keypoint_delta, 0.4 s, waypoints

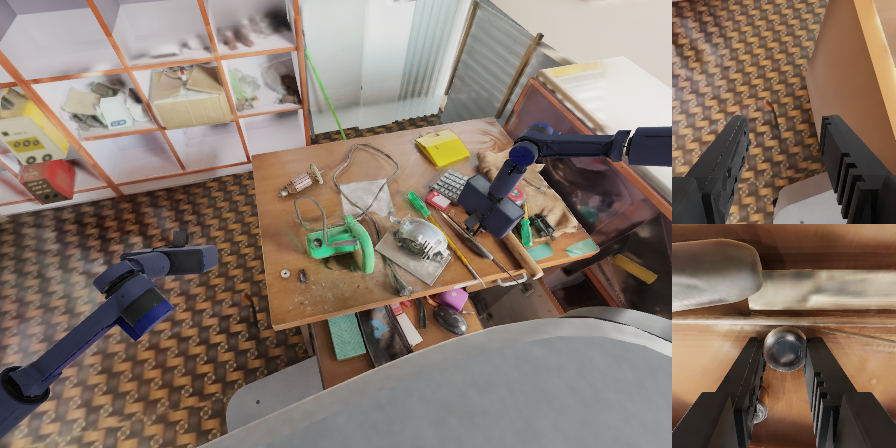R 388 751 489, 0 100 0, -55 0 84, 17. L -325 653 353, -4 82 57, 100 0 7, 31. Base. Head -22 56. Camera 765, 0 83 56, 100 0 0

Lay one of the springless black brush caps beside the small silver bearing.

R498448503493501511513501483 L500500500504500500495500499 B500500500 E500500
